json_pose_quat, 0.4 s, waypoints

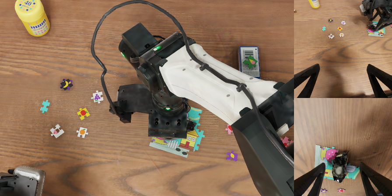R 316 21 25, 0 1 -100, 100 -1 0, 66. L 136 217 120, 70 -17 -69, -19 -98 4, 91. Camera 5 1 850, 39 7 -92, 6 -100 -5
{"right": {"position": [0.316, 0.021, 0.025], "rotation": [0.001, -0.711, -0.703, -0.004], "gripper": 0.066}, "left": {"position": [0.136, 0.217, 0.120], "rotation": [0.057, 0.917, -0.079, 0.388], "gripper": 0.091}}

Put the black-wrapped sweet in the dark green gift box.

{"right": {"position": [0.309, 0.013, 0.019], "rotation": [-0.002, -0.714, -0.700, 0.010], "gripper": 0.056}}
